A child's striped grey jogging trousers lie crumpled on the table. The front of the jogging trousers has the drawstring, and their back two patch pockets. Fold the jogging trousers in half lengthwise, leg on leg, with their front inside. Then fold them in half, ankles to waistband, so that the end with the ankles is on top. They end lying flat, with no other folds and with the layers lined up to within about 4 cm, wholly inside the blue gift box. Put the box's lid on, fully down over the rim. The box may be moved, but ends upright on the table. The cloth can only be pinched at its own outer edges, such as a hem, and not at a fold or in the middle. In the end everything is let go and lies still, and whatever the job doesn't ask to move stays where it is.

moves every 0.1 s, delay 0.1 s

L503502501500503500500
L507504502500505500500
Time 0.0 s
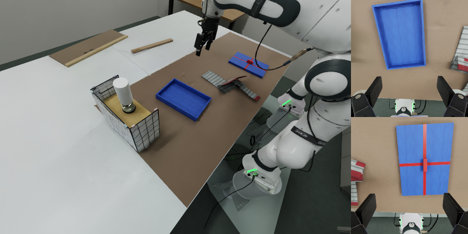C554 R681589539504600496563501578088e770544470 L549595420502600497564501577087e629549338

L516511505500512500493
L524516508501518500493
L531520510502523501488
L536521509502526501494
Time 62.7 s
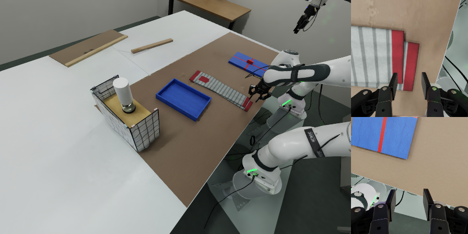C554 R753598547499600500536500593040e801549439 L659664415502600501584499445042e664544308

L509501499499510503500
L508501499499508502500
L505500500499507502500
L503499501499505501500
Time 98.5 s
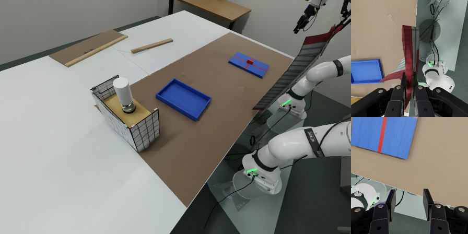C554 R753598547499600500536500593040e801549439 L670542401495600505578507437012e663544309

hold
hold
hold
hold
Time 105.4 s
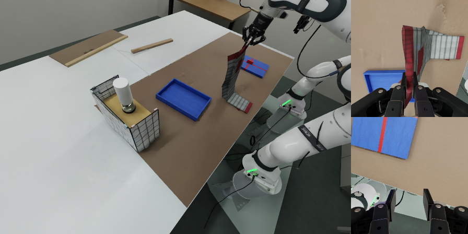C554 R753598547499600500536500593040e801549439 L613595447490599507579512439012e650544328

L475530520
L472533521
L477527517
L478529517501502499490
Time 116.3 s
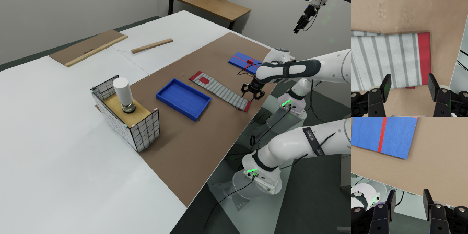C554 R753598547499600500536500593040e801549439 L647664415501600497577497436062e660543313

L513497497504498501500
L511496498504498501500
L511496499503498501500
L512496500503498502500
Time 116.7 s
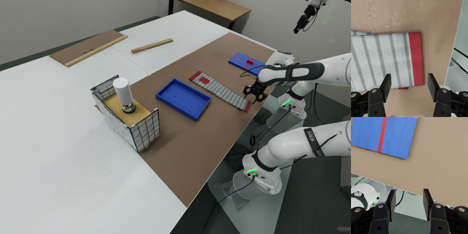C554 R753598547499600500536500593040e801549439 L651665412501600497577497436062e661544309

L512496500503499502500
L510495502503499501500
L507495504504499501500
L505494505504498501500
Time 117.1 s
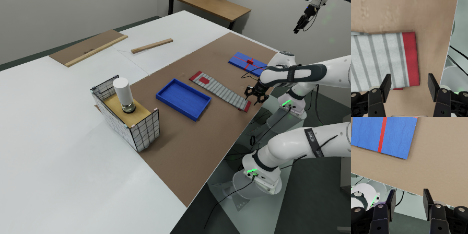C554 R753598547499600500536500593040e801549439 L652666410501600497577498436062e662544308

L505494506503498501500
L505494506503499501500
L505494507503499501500
L504495506
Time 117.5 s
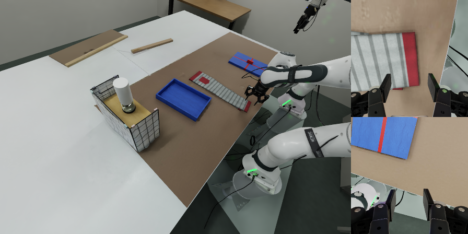C554 R753598547499600500536500593040e801549439 L653665411500600499577499437062e662544307

L503496504
L501498502
hold
hold
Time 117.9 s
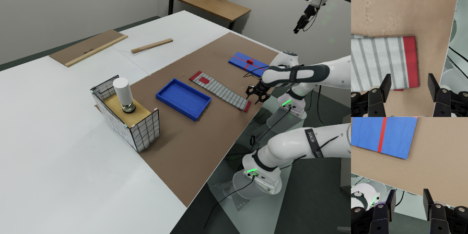C554 R753598547499600500536500593040e801549439 L654664412500600500578500437062e662544306

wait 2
L500504500
L500508500
L500515500
L500521500
L500526500
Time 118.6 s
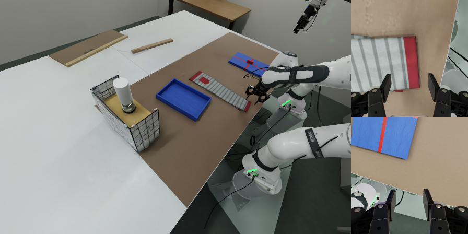C554 R753598547499600500536500593040e801549439 L654666412500600501578501437062e662544307

L500528501
L499529501
L499529501
L498522501
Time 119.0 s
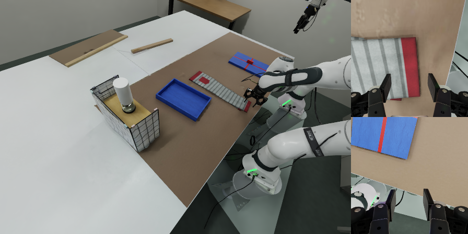C554 R753598547499600500536500593040e801549439 L654673412500600501578501437062e661543311

L498514501
L497507502499500501460
L496504502499500501460
L496503502499500501460
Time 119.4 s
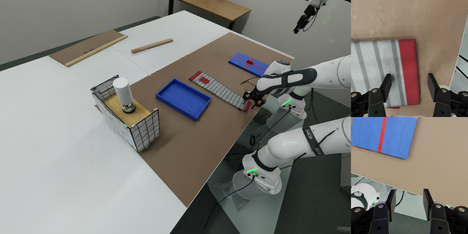C554 R753598547499600500536500593040e801549439 L655676412501600501578500438047e660543314

L496503501499500501460
L498504499498501501466
L500505498498501500478
L501505498498501500487
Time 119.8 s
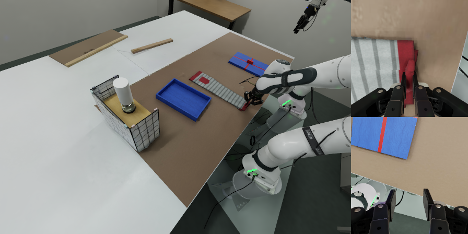C554 R753598547499600500536500593040e801549439 L653676412500600501578501438012e660543314

L501504498498500500487
L501504498498500500487
L501504498
L501504498
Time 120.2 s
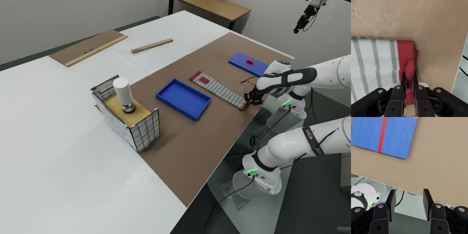C554 R753598547499600500536500593040e801549439 L653676412499600501578502438012e660543315

L501504498
L501504498
L500501499
L499497500
L496486502
L493476504
L489462507
L486451510
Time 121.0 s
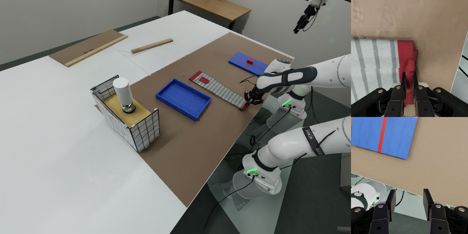C554 R753598547499600500536500593040e801549439 L653674413499600500579500438012e660543314

L483443510
L482439509
L487453505
L491467501
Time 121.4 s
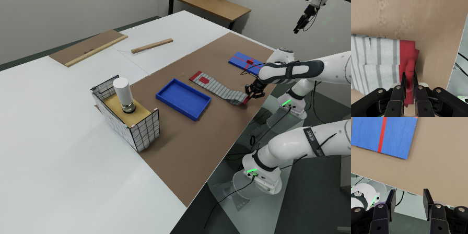C554 R753598547499600500536500593040e801549439 L649661417499600500579501439012e661543311

L495481497
L496487496
L496488496
L496488496
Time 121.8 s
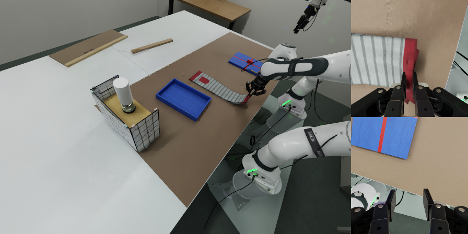C554 R753598547499600500536500593040e801549439 L649659418499600500579501439012e661544309

L497489497
L499491498
L501495498
L502498499
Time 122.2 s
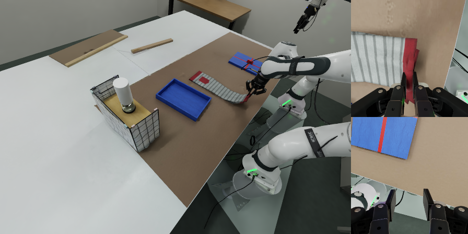C554 R753598547499600500536500593040e801549439 L647655417499600500578500438012e662544308

L502501500
L502502500
L502502500
L502502500
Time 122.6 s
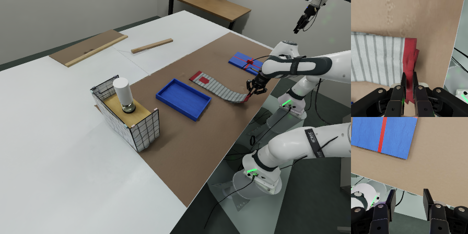C554 R753598547499600500536500593040e801549439 L647655417499600500578501437012e662544307

L501502500
L501502500
L500502500
L501502500
L501502500
L501502500
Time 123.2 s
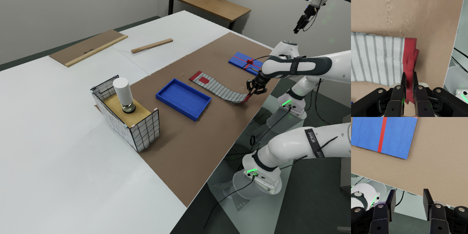C554 R753598547499600500536500593040e801549439 L648655417499600500578500437012e662544307

hold
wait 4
L498493503
L496486505
L490467510
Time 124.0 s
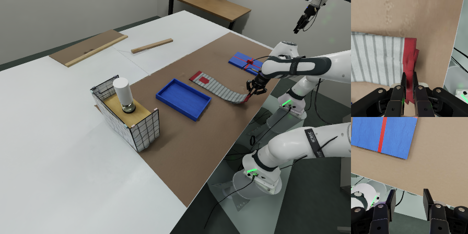C554 R753598547499600500536500593040e801549439 L647655417500600499578500437012e661544307

L485449513
L479434516
L475426518
L472423517
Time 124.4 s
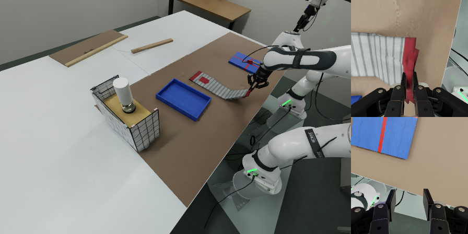C554 R753598547499600500536500593040e801549439 L644640421501600501579499439012e661544306

L471423517
L472424516500502503490
L473425515500502503490
L474426514500502504490
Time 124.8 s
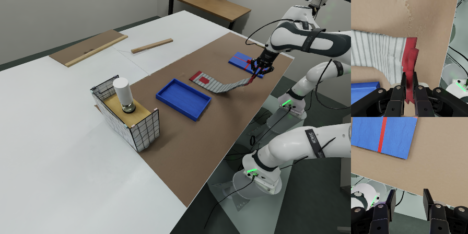C554 R753598547499600500536500593040e801549439 L638620425501600502579501439012e661544306

L475426513500502504490
L476425512500502505490
L477425510501502506490
L478424508501501507490
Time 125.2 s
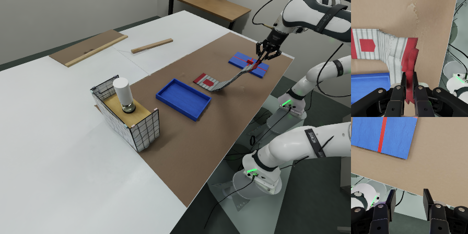C554 R753598547499600500536500593040e801549439 L632596428497600506579506438012e660544308

L479423506502501507490
L480422504503501508490
L481421503503501508490
L480422501503501508490
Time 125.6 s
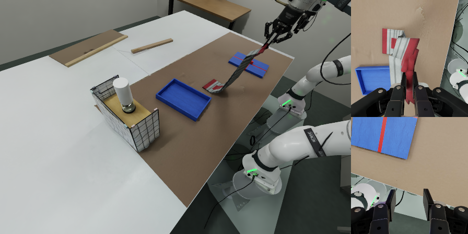C554 R753598547499600500536500593040e801549439 L629573428491599510578513439012e658543311

L479423500503501508490
L476430497502500507490
L474435493501500507490
L469444486500499505490
